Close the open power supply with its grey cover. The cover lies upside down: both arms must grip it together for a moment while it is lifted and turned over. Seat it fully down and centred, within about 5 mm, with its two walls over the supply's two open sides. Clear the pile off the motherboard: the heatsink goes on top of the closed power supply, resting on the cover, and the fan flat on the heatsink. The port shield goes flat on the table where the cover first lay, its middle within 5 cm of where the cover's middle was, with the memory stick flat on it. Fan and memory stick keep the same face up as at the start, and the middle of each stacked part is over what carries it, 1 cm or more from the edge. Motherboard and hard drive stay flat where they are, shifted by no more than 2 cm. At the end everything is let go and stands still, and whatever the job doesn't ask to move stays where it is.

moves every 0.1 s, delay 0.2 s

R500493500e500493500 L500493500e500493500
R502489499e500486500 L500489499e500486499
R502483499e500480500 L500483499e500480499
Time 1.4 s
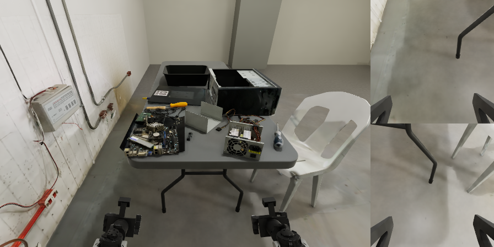C532 R587684366506559581599486504089e583657214 L442685365490559580599516501089e452657213 E500531

R502480499e500478500 L500480499e500478499
R502480499e501477500 L500480499e499477499
R502480499e501477500 L500480499e499477499
R502480499e500477500 L500480499e500477499
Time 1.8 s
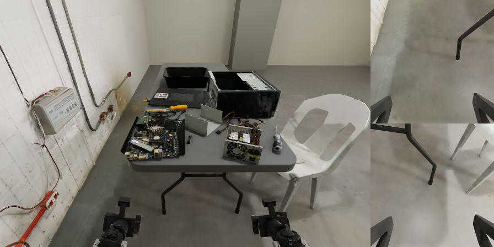C532 R584684365506559581599486503089e580658213 L439685365490559580599516501089e449658212 E500531

R501479499e500477500 L501479499e500477500
R501480499e500477500 L501480499e500477499
R502480499e500477500 L500480499e500477499
R502480499e500477500 L500480499e500477499
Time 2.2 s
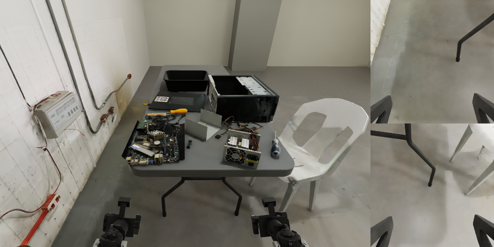C531 R581684370506559581599486503089e575657217 L435684370490559580599516500089e445657218 E500531

R502479499e500478500 L501480499e500478499
R502479499e501478500 L500480499e499478499
R502480499e501477500 L501480499e499477499
R502480499e500477500 L501480499e500477499
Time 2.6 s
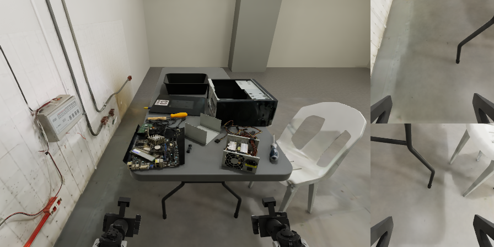C532 R584685364506559581599486502089e579658211 L439685364491559580599516500089e448658212 E500531

R501480499e500477500 L501480499e500477499
R502480499e500477500 L501480499e500477500
R502479499e500477500 L501480499e500477499
R502479499e500477500 L501480499e500477499
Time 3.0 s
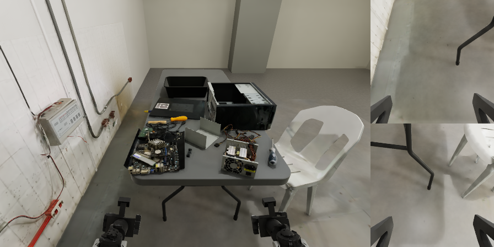C531 R584684364506559581599486503089e578657212 L438684364490559580599516500089e447657212 E500531

R502480499e500478500 L501480499e500478500
R502480499e501478500 L500479499e500478499
R502480499e501477500 L500478500e500477500
R501479499e500477500 L500478500e500477500
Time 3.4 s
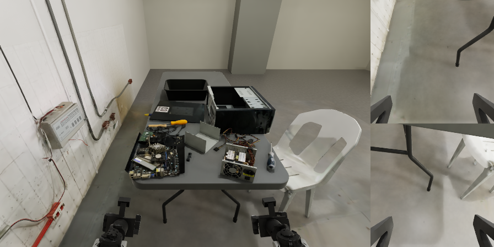C531 R588682369506559581599486503089e583655217 L442682368490559580599516501089e452655216 E500531

R501479499e500477500 L500478499e499477500
R501479499e500477500 L501479499e500477499
R502480499e500477500 L501479500e500477500
R501480499e500477500 L500478500e500477500
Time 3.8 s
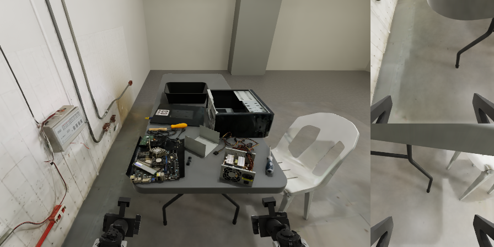C531 R583680366506559581599486504089e578654214 L437681365490559580599516501089e447654213 E500531

R501479499e500477500 L500478499e500477500
R501478499e500478500 L501478499e500478500
R501478500e500478500 L501479499e500478500
R501478500e501477500 L500479500e500477500
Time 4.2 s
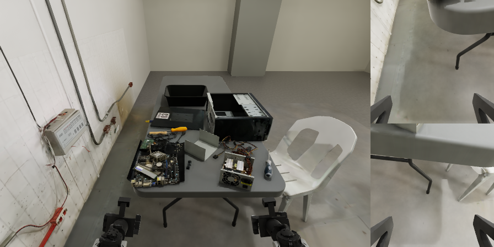C532 R583685361506559581599486503089e578658209 L438685361490559580599516500089e447658209 E500531

R501479499e501477500 L500478500e500477500
R501478499e500477500 L500478500e500477500
R501478500e500477500 L500478500e500477500
R501479500e500477500 L500478499e500477500
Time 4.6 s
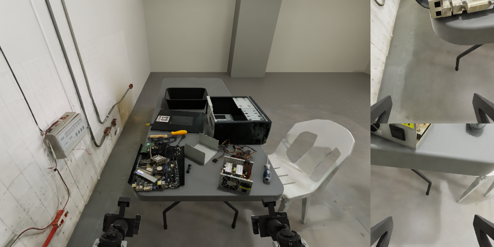C531 R584682367507559581599486502089e577655214 L438682367491559580599516500089e446655215 E500531

R501479499e500477500 L501478499e500477500
R501478499e500478500 L500479500e499478500
R501478499e500478500 L500479500e499478500
R501478500e500477500 L500478500e500477500
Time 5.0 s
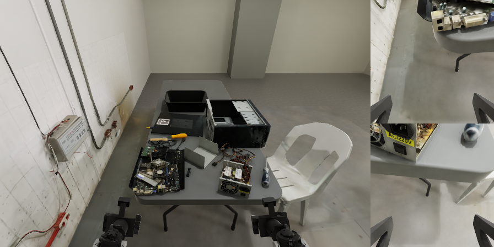C531 R583682365505559581599486504089e580655213 L438682363489559580599516502089e449655211 E500531

R501479500e500477500 L501478499e500477500
R501478499e501477500 L501478499e500477500
R501478499e501477500 L501479499e500477500
R501478499e500477500 L501479500e500477500
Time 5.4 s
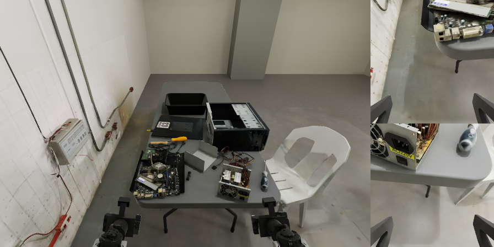C531 R585683368506559581599486504089e581657215 L440684367490559580599516501089e450657214 E500531

R501479500e500477500 L501478500e500477500
R501479500e500477500 L500478500e500477500
R501478500e500478500 L500478500e500478500
R501478499e500478500 L501479499e500478500
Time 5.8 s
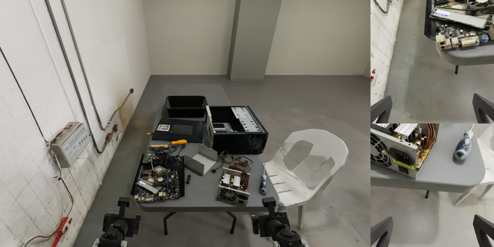C532 R583685367507559581599486502089e577658214 L437685367491559580599516500089e446658215 E500531

R501478499e500477500 L501479499e500478500
R501478499e500477500 L500479499e500477500
R501479500e500477500 L500478500e500477500
R501479500e500477500 L501478500e500477500
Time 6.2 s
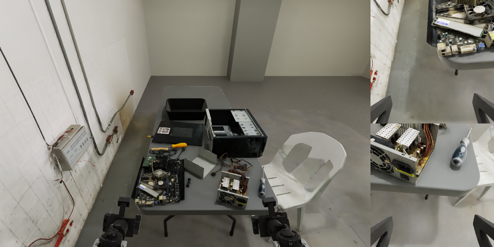C532 R585684367505559581599486504089e581657214 L439684365490559580599516501089e450657213 E500531

R501478500e501477500 L501478500e500477500
R501481499e501480500 L500481499e500480500
R501488499e500487500 L500489499e500487500
R500494500e500494500 L500495500e500494500
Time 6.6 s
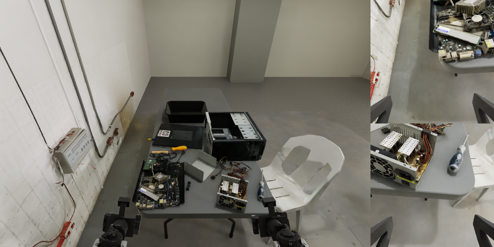C531 R586683367505559581599486505089e584657214 L441684364489559580599516502089e453657212 E500531

R500498500e500498500 Le500498500
Re500499500 Le500499500
Re500499500 Le500499500
hold
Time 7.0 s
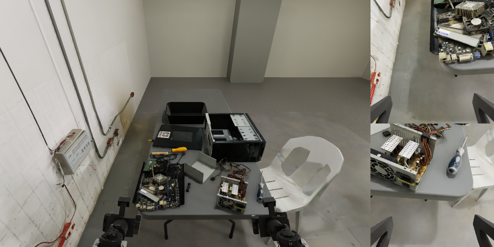C531 R583686362506559581599486503089e577659210 L437686362491559580599516500089e446659210 E500534

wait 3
E500654
E500654
E500613
E500538
hold
